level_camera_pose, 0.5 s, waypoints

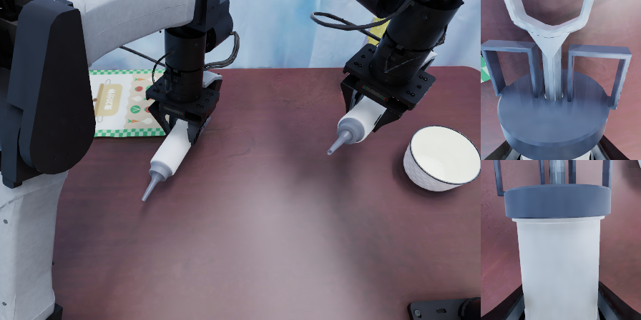R 199 389 309, -3 100 -4, 75 -1 -66, 43. L -94 475 331, -13 96 -23, 93 4 -36, 43. Camera 535, 2 86 50, 100 -2 0
R550597327497600496575499434043 L476619333487596477593504464043

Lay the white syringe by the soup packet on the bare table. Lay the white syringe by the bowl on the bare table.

R541600328500600505596501473033 L477615327502597477599501512032
